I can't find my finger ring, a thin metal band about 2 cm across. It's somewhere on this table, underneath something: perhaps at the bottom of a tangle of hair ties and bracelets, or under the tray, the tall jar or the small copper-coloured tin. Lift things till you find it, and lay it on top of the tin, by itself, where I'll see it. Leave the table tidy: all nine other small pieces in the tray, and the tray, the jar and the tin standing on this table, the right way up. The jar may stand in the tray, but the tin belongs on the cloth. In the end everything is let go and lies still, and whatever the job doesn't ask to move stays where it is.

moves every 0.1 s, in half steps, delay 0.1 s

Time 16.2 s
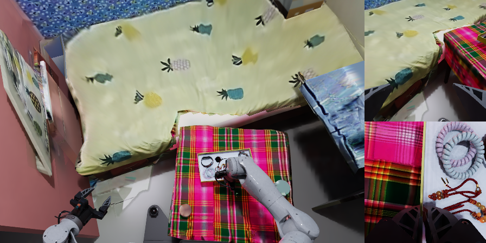C564 R550827332487599499492499600002e599749267 L410777304533559574591502458079e433750191

R490494519e485502514
R497498505
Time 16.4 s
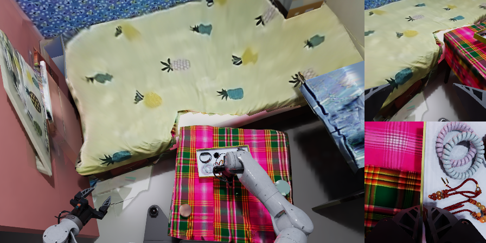C564 R549826335487599499492500600002e597749269 L410777304533559574591502458079e433750191

hold
hold
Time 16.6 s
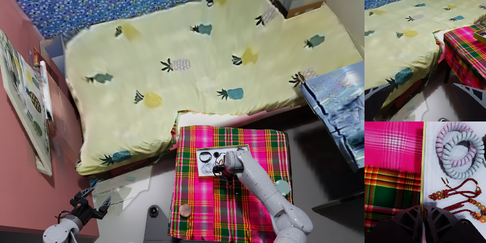C564 R549826335487599499492499600002e596750269 L410777304533559574591502458079e433750191

hold
R498512500
R498522500
R500528498
